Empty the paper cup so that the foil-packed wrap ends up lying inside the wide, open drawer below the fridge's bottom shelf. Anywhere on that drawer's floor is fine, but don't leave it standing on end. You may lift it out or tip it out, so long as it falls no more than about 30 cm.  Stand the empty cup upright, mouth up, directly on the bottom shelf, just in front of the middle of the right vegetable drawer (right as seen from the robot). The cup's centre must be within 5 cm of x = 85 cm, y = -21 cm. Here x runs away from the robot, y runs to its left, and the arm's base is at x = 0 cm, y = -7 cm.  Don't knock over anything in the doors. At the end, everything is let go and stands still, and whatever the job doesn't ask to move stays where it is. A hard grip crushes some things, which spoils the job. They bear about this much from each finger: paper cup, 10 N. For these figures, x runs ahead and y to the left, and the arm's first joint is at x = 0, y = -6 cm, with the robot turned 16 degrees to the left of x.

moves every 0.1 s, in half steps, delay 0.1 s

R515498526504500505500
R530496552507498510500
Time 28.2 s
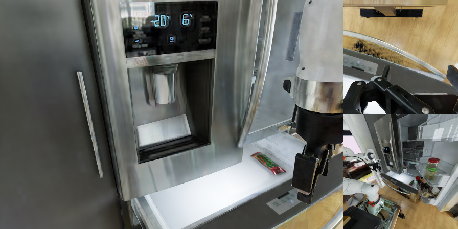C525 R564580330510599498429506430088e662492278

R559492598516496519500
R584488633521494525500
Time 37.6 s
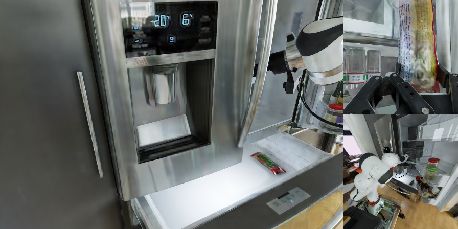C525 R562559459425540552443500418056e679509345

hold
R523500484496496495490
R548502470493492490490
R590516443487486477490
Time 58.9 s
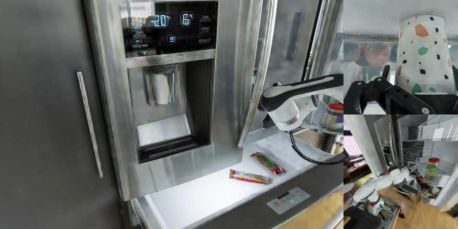C525 R580610504447537576418500443088e667548376

R538504437499498498500
R550498411496498497500
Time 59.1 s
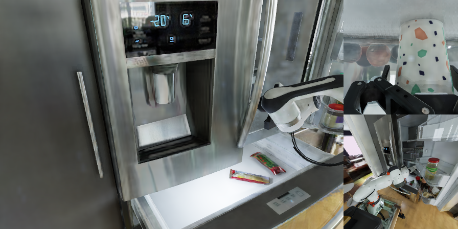C525 R581610502448537577417500444088e669547375

R554482401494498496500
R552468395491498495500
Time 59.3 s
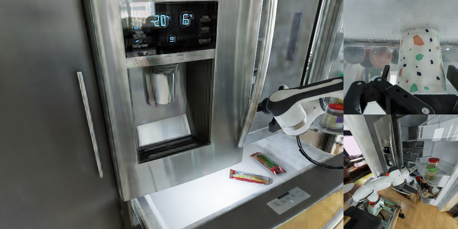C525 R585611497448538577417500444088e673545373

R539466410491498495500
R527470427491498495500
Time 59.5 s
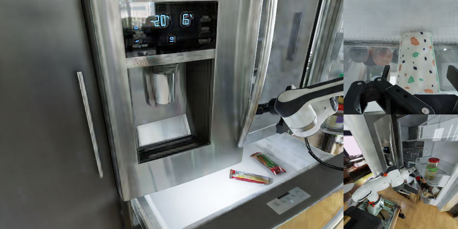C525 R589609490448539576417500444088e678541369

R515482453493498495500
R505490473
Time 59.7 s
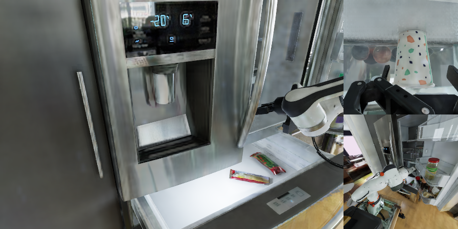C525 R592607485448541575418500443088e680536366

R497496490
R495498498
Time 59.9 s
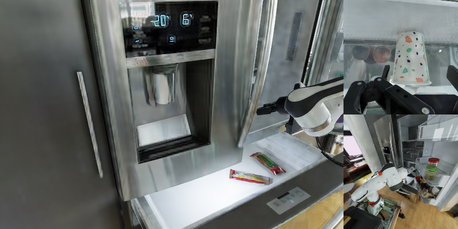C525 R593606482449542575418501443088e681533364

R496498502
R497498504
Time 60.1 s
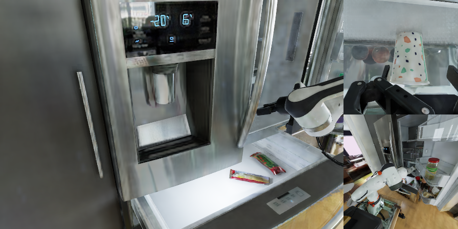C525 R593606482449543574418501443088e681532364

R495496504
R495496504
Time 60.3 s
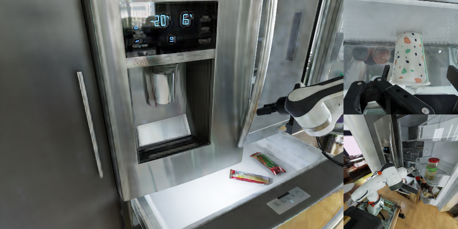C525 R593606482449543574418500443088e681532364

R495498504
R498500505
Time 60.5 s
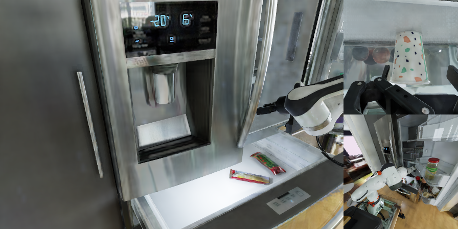C525 R592606482449543575417500444088e680532364

R498502505
R498502505
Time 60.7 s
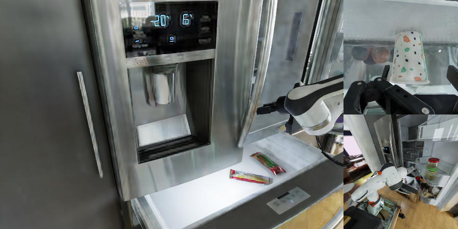C525 R592606482449543574418500443088e680532364

R500500504
R500500504
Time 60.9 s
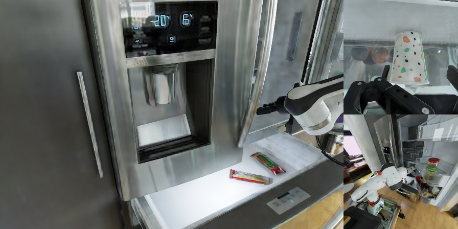C525 R592606482449543574418500443088e680532364

hold
hold
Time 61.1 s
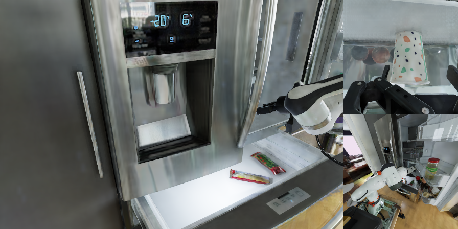C525 R592606482449543574418500443088e680532364

hold
hold
